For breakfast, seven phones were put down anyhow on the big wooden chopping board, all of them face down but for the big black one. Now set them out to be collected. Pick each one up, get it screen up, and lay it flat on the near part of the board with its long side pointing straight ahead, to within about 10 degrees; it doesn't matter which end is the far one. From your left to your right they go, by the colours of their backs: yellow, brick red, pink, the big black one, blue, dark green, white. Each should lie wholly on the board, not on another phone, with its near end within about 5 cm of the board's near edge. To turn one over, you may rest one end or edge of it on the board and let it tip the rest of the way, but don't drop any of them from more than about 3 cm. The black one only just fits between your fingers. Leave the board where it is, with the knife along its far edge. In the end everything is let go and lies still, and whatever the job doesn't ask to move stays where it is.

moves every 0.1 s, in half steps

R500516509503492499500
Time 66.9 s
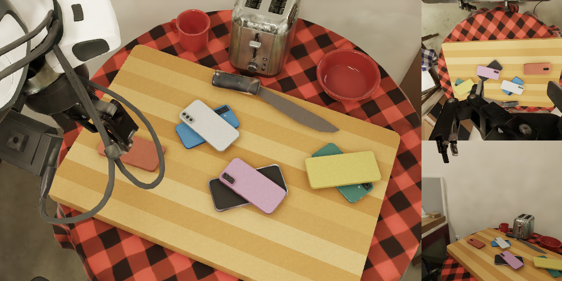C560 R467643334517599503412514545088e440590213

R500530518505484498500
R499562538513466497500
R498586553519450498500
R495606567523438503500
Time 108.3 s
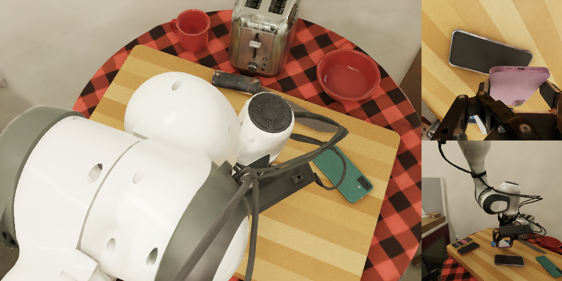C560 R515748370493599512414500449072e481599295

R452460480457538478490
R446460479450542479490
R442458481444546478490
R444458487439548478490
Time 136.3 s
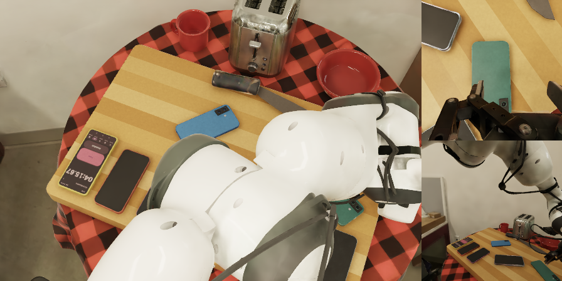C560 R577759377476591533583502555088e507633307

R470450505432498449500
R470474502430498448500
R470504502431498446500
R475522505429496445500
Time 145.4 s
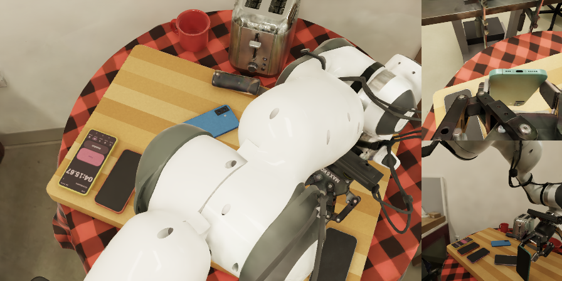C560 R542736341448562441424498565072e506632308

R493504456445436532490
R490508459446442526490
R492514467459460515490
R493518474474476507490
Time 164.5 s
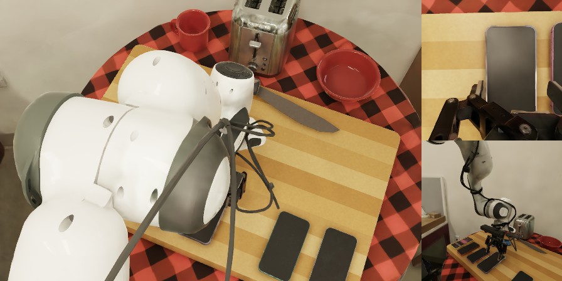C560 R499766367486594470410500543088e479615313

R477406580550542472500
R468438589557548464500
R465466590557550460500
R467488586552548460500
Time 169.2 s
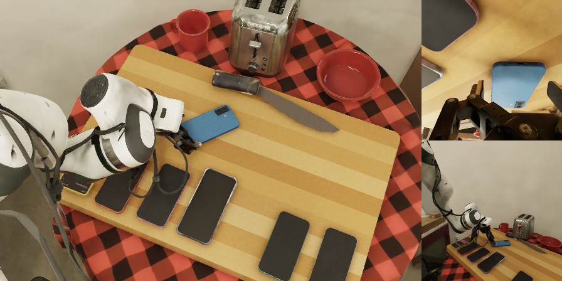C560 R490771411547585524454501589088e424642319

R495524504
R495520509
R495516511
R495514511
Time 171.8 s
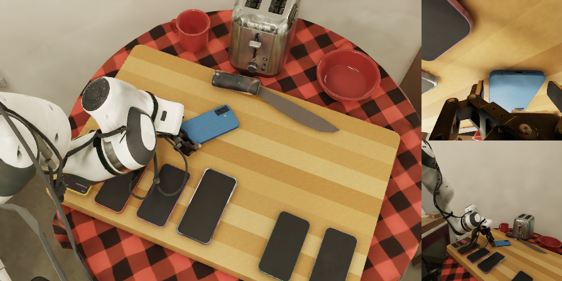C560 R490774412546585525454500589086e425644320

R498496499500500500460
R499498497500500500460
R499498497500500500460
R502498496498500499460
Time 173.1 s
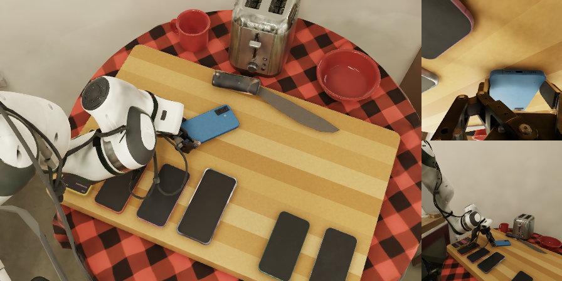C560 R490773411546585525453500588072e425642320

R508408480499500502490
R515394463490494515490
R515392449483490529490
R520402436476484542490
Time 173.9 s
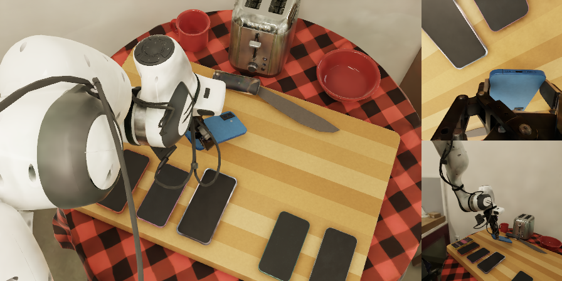C560 R496751396514599507441503580072e455610311

R519434424460474560490
R518450426456476558490
R519460433456476558490
R520472439454478555490
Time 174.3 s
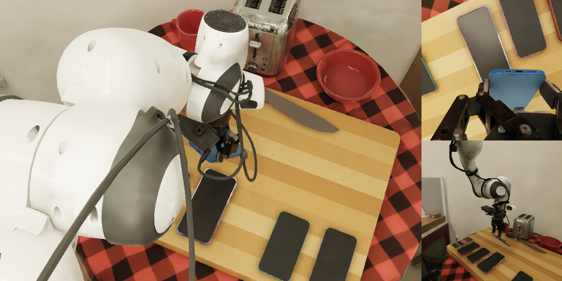C560 R499741381487598483429503570072e471604305

R522480444452480554490
R525490448449480550490
R529500452446480549490
R533510449442480547490
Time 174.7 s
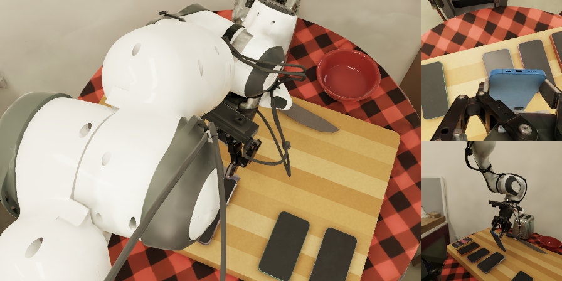C560 R502734368467583456420500560072e479610308

R540516449440478543490
R546522445437476539490
R547524443435476539490
R547530443435478534490
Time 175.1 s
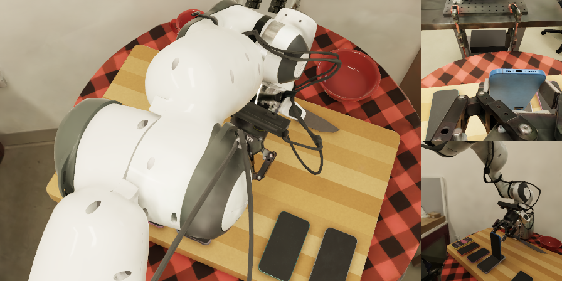C560 R506731355459556428413499549072e486628317

R546536445437478531490
R544544450445482523490
R538550457452486518490
R531554466469492511490
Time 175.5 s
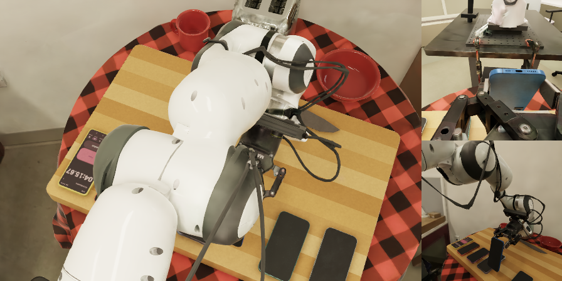C560 R512733345462529412408499540072e491650322

R524554474484496505490
R520548483493500501490
R515538488
R513536493
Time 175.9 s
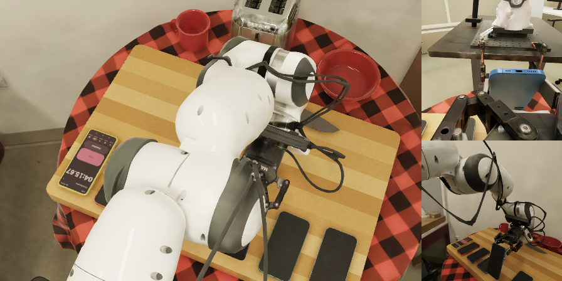C560 R514738342462524411408499539072e493657322

R510542494
R509544496
R506546497
R507544499
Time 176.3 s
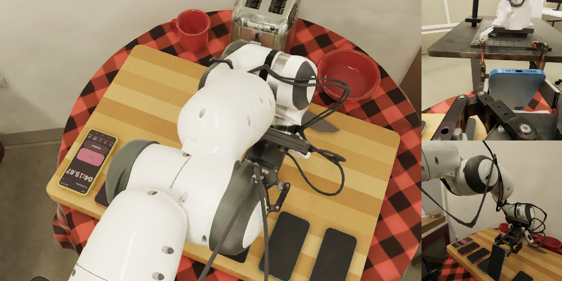C560 R514739341461523411408499539072e493658322

R507538499
R508534502
R508532502
R508532502
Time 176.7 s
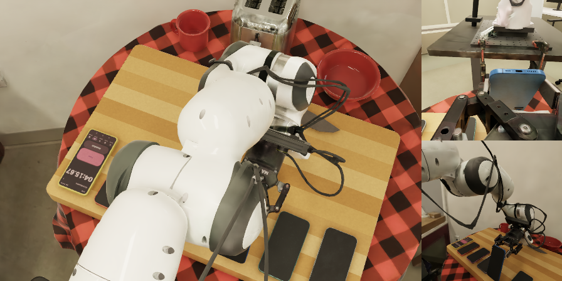C560 R514740341462523411408499539072e493660322

R507532499
R507530499
R504522500
R503512504
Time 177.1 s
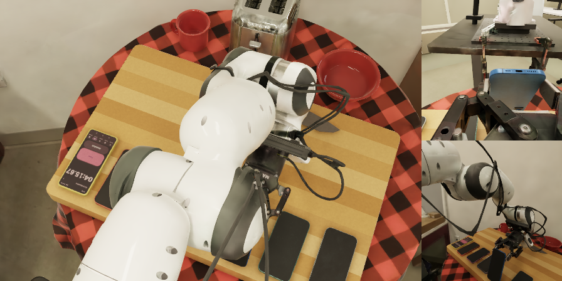C560 R515744341462523411408499539072e494663322

R502502505
R500496504
R498494504
R497494501
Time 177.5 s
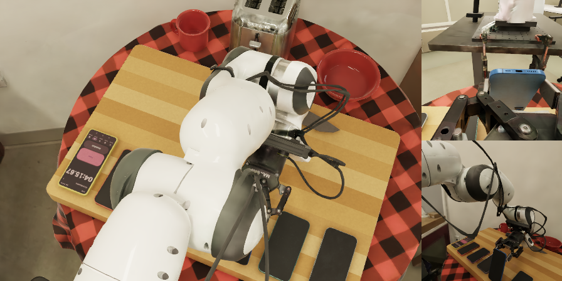C560 R515744342462524411408500539072e494664322

R496496498
R496496498
R496496498
R496496498
R496496498
R497496496
R496496498
R496496498
R497496496
R496496498
R496496498
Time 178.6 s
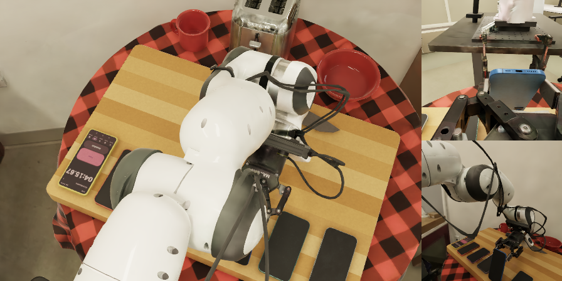C560 R515744341462524411408500539072e494664322

R496496498
R498496499
R498496499
R497496501
R499496502
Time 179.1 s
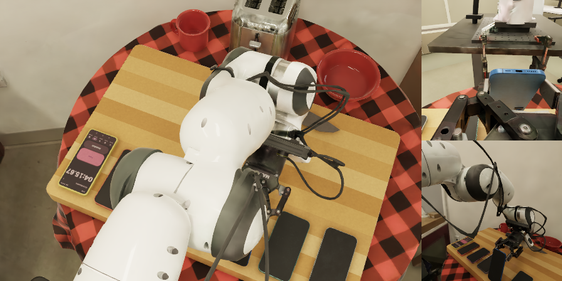C560 R515744341462524411408500539072e494664322

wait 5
R500508500
R499512502
R499518502
R499524502
R499528502
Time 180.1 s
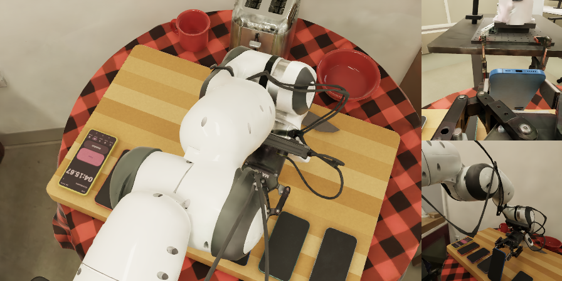C560 R515744341462523411408500539072e494663322

R499530502
R501528503501500498516
R503526504501500498516
R503522506503500499516
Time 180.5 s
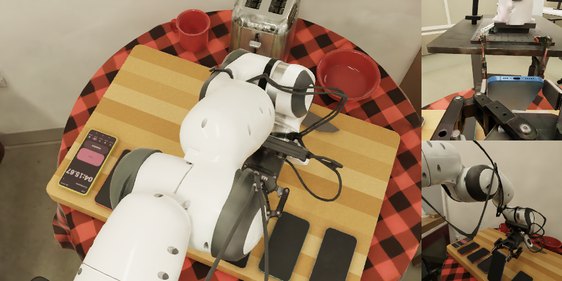C560 R514745340462522410408500539082e493664322

R503522506503500499510
R503522506
R503522506
R505520507
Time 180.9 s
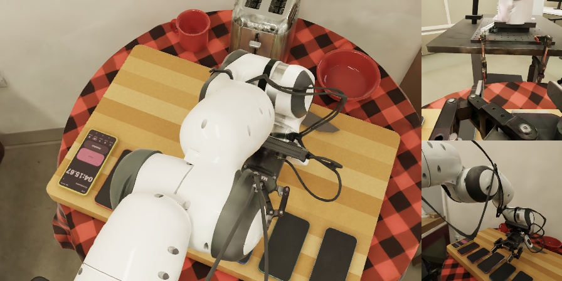C560 R514746341462523410408500539088e493665322

R503516506
R503510506
R503504504
hold
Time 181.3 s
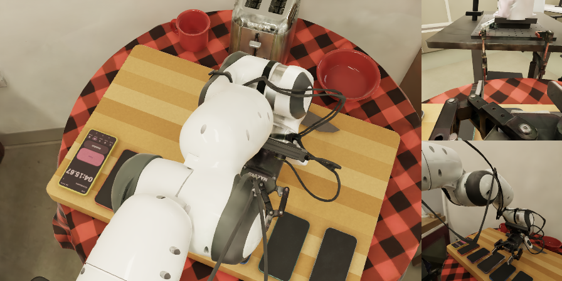C560 R515748341462524411408500539088e493668322

R502496501
R501484498
R499474497
R499454497
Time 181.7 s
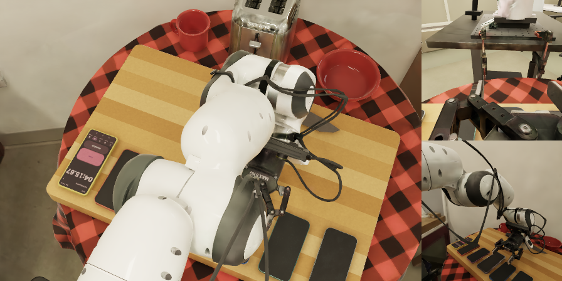C560 R515747342462524411408500540088e494667321

R498432499
R497414501509500496500
R496402500518500491500
R491404500532498485500
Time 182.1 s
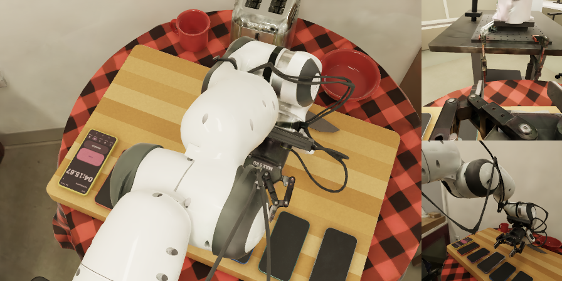C560 R517739344462530413408500540088e494657321

R483410498541498481500
R474414493548498477500
R468418488552498477500
R462420487558498476500
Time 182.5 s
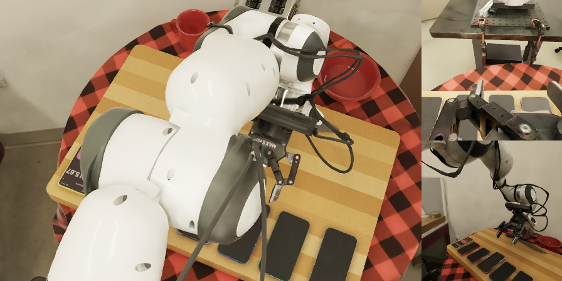C560 R518728351466554423408500540088e490630317

R459420488560498475500
R454416499558498476500
R449414507555498477500
R449428507539498482500
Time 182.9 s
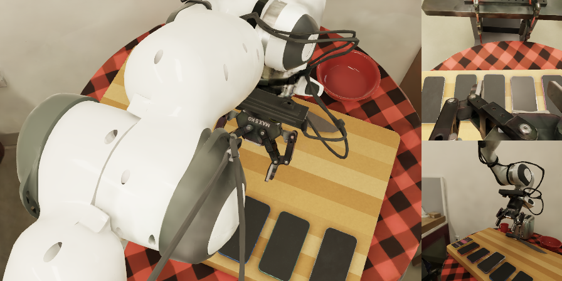C560 R515716357474577442409500541088e483608305

R453444505526496489500
R463474492514496494500
R476498485506496497500
R485510481
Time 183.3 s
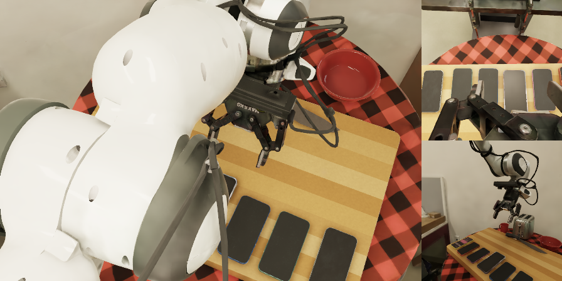C560 R511709359476582447409500541088e479600299

R488512480
R489510483
R489508486
R489506483
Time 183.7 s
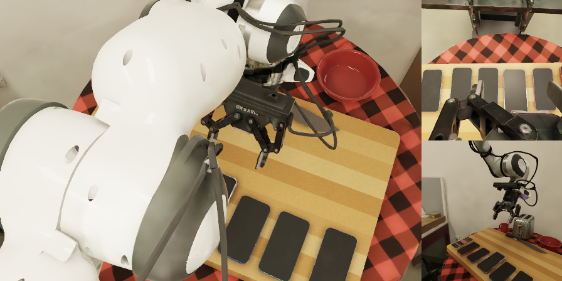C560 R511710359477582448409500541088e478600299

R490502481
R493500483
R497500487
R502500492
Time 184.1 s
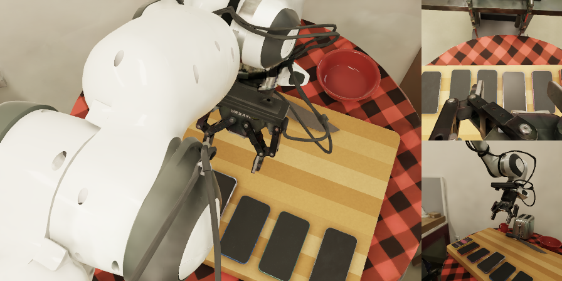C560 R509710357477582448408500540088e477598297

R504502497
R504502500
R505502503
R505502503
R505502503
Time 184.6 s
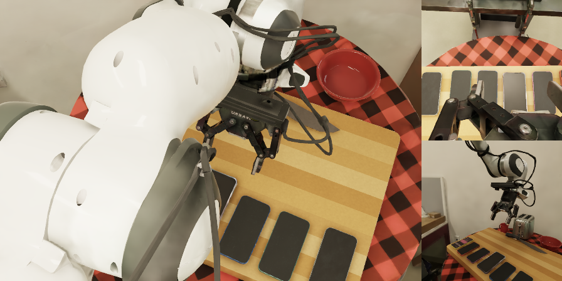C560 R509710357477582448408500540088e477598297

R504502502
R503502504
R503502504
R503502504
R503502504
R503502504
R503502504
R501502503
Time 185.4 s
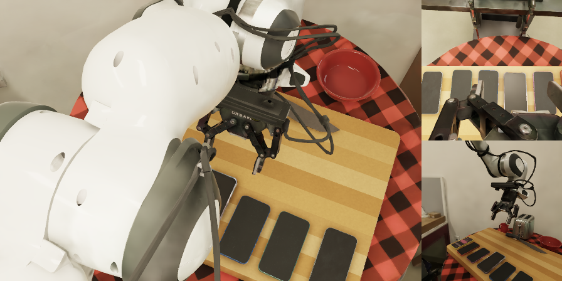C560 R510710357478582448408500539088e477598297

hold
hold
hold
hold
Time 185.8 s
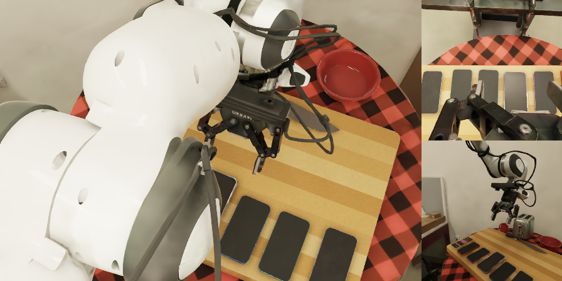C560 R510711357478582448408500539088e477598297

hold
hold
hold
hold
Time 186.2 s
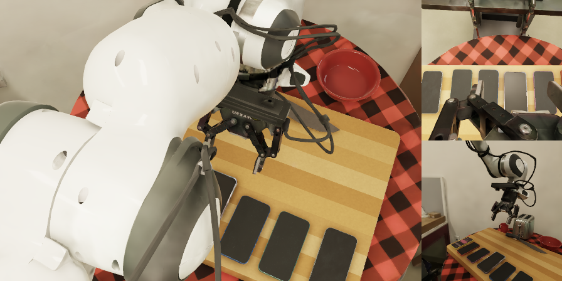C560 R510711357478582448408500539088e477599297

hold
hold
hold
hold
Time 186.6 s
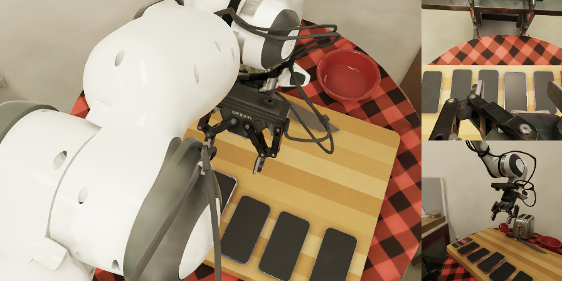C560 R510711357478582448408500539088e477599297

hold
hold
hold
hold
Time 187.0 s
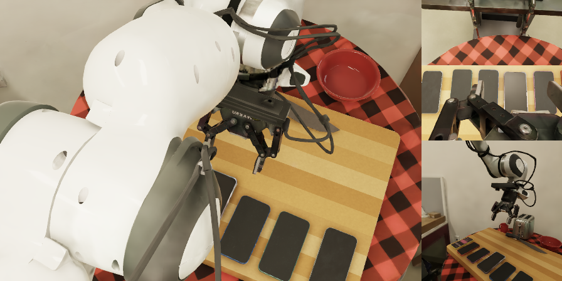C560 R510711357478582448408500539088e477599297

done
